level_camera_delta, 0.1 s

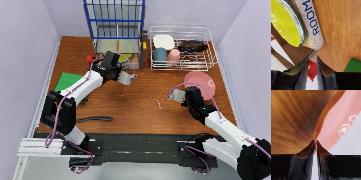R 373 845 424, 19 67 72, 29 -74 61, 4. L -102 795 570, 18 77 61, -29 64 -71, 14. Camera 934, 4 87 48, 100 -5 0

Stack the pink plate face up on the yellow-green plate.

R410506485493447509496 L508487421486524505499
